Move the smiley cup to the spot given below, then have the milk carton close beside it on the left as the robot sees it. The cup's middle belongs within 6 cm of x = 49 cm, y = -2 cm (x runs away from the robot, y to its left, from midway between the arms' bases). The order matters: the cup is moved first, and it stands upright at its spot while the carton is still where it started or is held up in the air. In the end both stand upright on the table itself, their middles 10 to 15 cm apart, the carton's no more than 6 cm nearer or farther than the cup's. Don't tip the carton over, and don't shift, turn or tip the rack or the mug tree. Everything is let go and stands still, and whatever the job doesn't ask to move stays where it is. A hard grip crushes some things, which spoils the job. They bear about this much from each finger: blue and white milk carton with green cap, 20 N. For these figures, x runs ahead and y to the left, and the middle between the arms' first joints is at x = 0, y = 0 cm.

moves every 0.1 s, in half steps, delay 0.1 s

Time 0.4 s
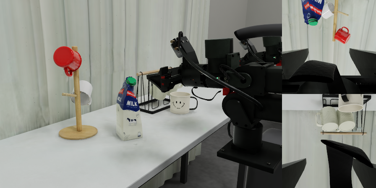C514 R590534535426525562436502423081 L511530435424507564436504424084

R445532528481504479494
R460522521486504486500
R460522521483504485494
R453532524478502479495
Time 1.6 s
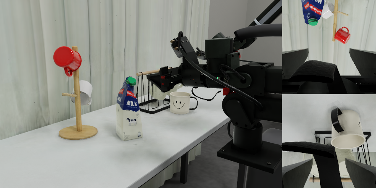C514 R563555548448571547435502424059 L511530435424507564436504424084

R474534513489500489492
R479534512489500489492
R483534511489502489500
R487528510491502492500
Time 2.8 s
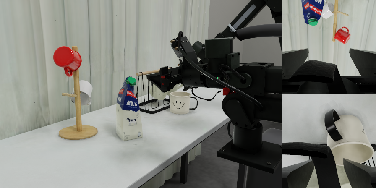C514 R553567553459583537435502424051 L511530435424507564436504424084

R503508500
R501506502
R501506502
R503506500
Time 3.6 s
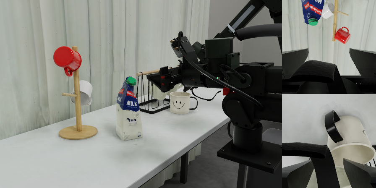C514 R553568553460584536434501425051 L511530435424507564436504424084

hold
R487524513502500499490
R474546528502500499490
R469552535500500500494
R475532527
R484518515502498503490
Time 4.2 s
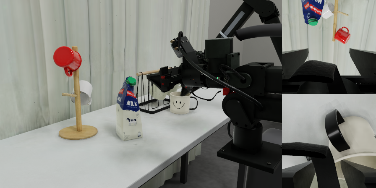C514 R549577558462585536433501425041 L511530435424507564436504424084

R486512508504498502490
R492506506503498500464
R495500504503498500469
R497496502503498500484
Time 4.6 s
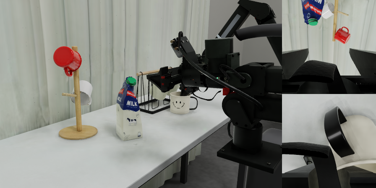C514 R547579559461585536434501425013 L511530435424507564436504424084

R497498502503498500493
R497498502503498500493
R497498502501500502493
R500484497
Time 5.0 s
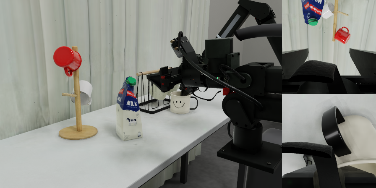C514 R547579559460584536434502425009 L511530435424507564436504424084

R502472493
R506458478
R507452464
R507470474
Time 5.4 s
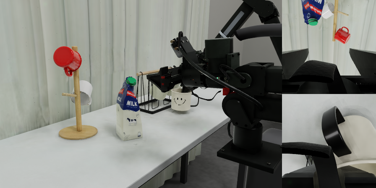C514 R549572556460584537434502425009 L511530435424507564436504424084

R504488489
R502498496
R501496502
R500494503
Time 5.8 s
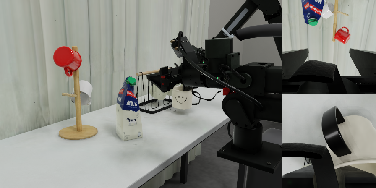C514 R549572553460584536435502424009 L511530435424507564436504424084

R500494503
R500494503
R498496501
hold
hold
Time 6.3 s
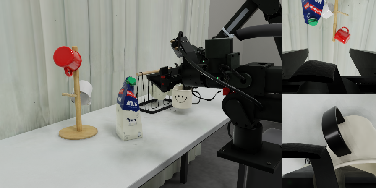C514 R549571554460584536434502425008 L511530435424507564436504424084

hold
R480500480
R462500461
R449502448
R450508446
R459508458
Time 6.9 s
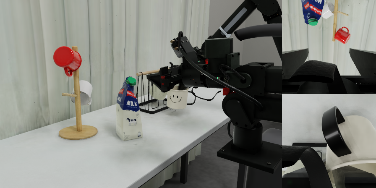C514 R541570547459584537435502424008 L511530435424507564436504424084

R459508464
R450508463
R444510458
R463510466
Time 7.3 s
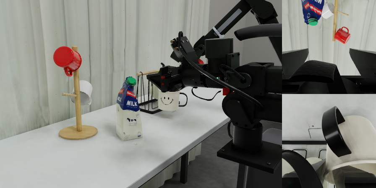C514 R530570540459583537434502425008 L511530435424507564436504424084

R462510471 L498502501
R451510473 L498502501499502498500
R441512467 L500502503
R463514476 L501502504
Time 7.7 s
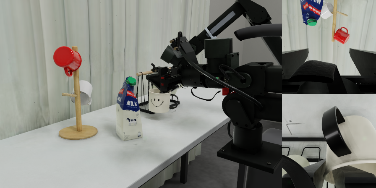C514 R520570534459583537434501425008 L511530434424507564436504423084

R482532484 L499502506497502500500
R491550492 L499504506496502498500
R498550501 L498506507495504497500
R500536500 L495506507493506498500
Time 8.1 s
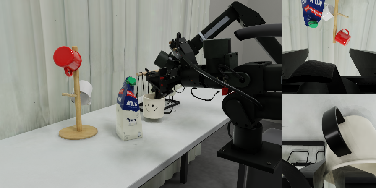C514 R515575529460584537435502424008 L511531435424510565435504424084

R498518501502500499529 L493500511493508498500
R501512502502500499529 L494496515493508498500
R503510500500500497521 L494492515494508499500
R504512499 L493490513494508499500
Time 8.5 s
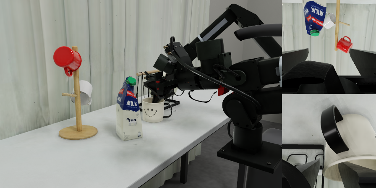C514 R515577529460584537434502425033 L510535437428518567433502426084

R517488489 L491496517496510501500
R532464480 L487502523497512502500
R536444474 L487502523497514502500
R543444489505498503515 L487500523500514503500
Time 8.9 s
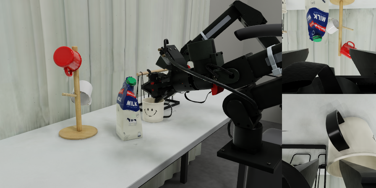C514 R518573528461584537434502425036 L508539439432524570428500430084

R558456503508494507515 L487500523500512503500
R559458510510492510508 L486498524500512503500
R538466513507494509500 L489494519500510503500
R537466512507492509517 L482508529502516506500
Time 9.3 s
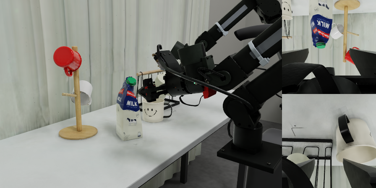C514 R529562527455580539437502423050 L506543443439528574423500436084

R550464512509490511517 L474526541502522506500
R554458516510490513509 L469526548506524508500
R535466513507490509500 L472508539509520511500
R529474508506492508517 L476502534507518512500
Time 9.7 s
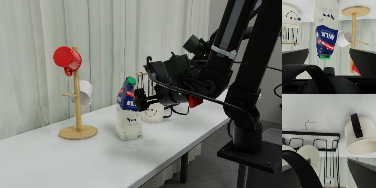C514 R538556530449576541440502420067 L503551449448530580417502445084

R529476505505492506517 L479508532505516509500
R528476506505492506509 L481514528505514506500
R522480506505492506500 L484512522504512505500
R517486502504494505500 L488508520504510505500
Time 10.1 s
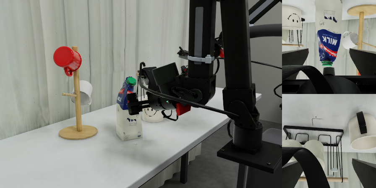C514 R544552531444572541442502418083 L500555453455527585412501453084

R513488500502496503500 L490506516502508503500
R511490501502496503500 L490506513502508503500
R511492501 L490506513501508502500
R511490501501496504500 L491508512501506502500
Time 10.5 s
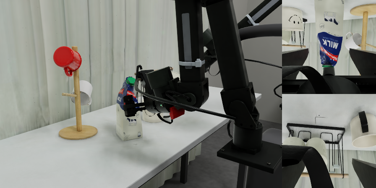C514 R547550532442570542443502418083 L498557456458526587410500457084

R511490501501494504500 L491510512501506502500
R506492501 L495508509
R502496499 L495500507
L495498504
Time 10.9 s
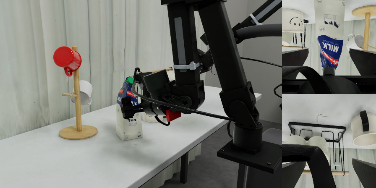C514 R549548532440569541445502417083 L498559457460526588409500459084

L495498504
L497498502
L497500502
hold
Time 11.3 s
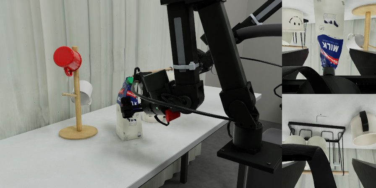C514 R549548532440569541445502416083 L497559457461526588409500459084

hold
hold
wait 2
L488500527
L476500554
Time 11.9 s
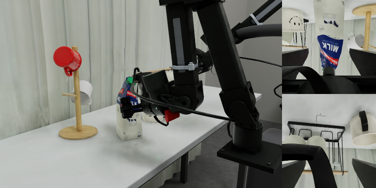C514 R549548532440569540446502416083 L497559458461525589408499460084

L472504565
L472508558
L477508549
L481508538
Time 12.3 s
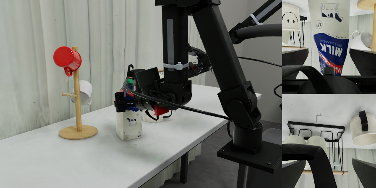C514 R549548532440569540446501416083 L492558470462524589408497461084

L485508530
L491508517
L497506505498500497495
L500506500498500497495
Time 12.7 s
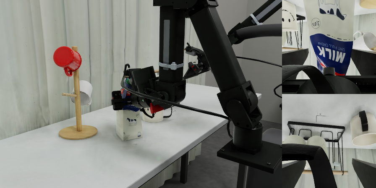C514 R549548532440569540446501416083 L489559475461525589408498461083

L500504500499500498490
L500502500500498497490
L500500500500498497490
L500500500500500500490
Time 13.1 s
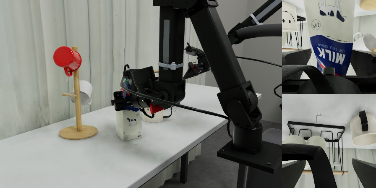C514 R549548532440569540446501416083 L489559475462526589408499461070

L500502500500500500490
L500500500500500500490
L500500500500500500490
L500500500500500500495
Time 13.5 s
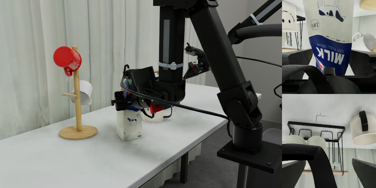C514 R549548532440569540446501416083 L489559475462526589408499461065

L500500500500500500495
L501492502500500500495
L501482502500500500505
L502472509
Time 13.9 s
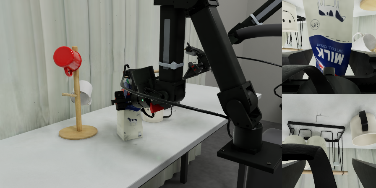C514 R549548532440569540446501416083 L489559475462526589408499461065

L501468514
L500480510
L498492504
hold
